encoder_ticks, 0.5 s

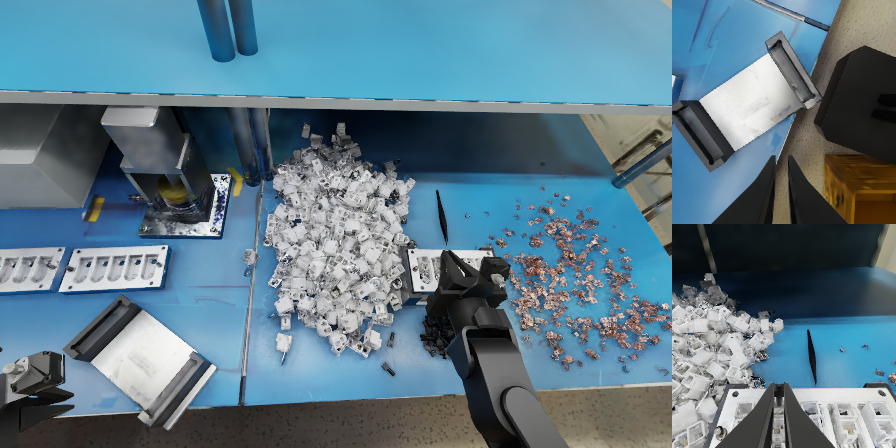R joints -31 29 36 -68 -45 -19 6, 631 -307 91, 97 -3 -24, -4 -100 -4, 7. L joints 56 -47 -65 88 67 -34 -68, 452 205 133, 11 -32 -94, -94 -34 0, 9. Camera 432 -68 553, 50 -10 -86, -7 -99 8
1698,2380,2456,1273,1541,1833,2115,7,2684,1511,1308,3050,2805,1664,1276,9

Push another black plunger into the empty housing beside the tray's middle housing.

1698,2379,2461,1274,1541,1835,2116,2,2684,1511,1308,3050,2805,1664,1276,9
